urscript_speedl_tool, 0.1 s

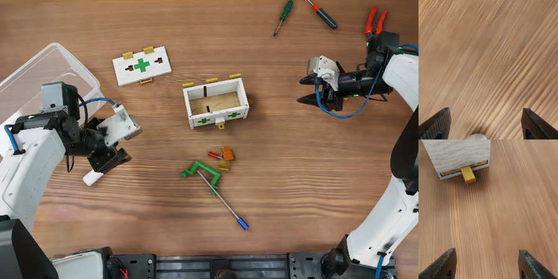R 237 717 358, -75 64 18, 20 -4 98, 48. L -207 709 205, 33 93 16, 55 -5 -83, 54. Camera 786, 0 95 31, 100 0 0

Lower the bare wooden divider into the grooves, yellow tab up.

speedl(in_tool([-0.060, 0.020, -0.052, -0.20, 0.21, 0.20]), a=5) # right
rq_move(125) # right
speedl(in_tool([-0.088, -0.001, -0.043, 0.04, -0.15, -0.19]), a=5) # left
rq_move(104) # left
